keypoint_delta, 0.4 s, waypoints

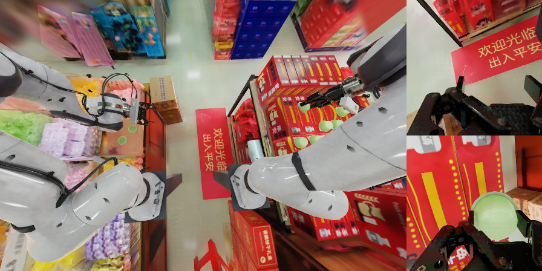R 639 626 354, -40 91 -4, -91 -40 9, 63. L -302 801 350, 67 72 16, -13 33 -93, 87. Camera 1094, 5 97 26, 100 -5 0

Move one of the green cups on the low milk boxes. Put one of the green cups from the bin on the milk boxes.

R607498479527492512594545496 L411530488393546502468545486
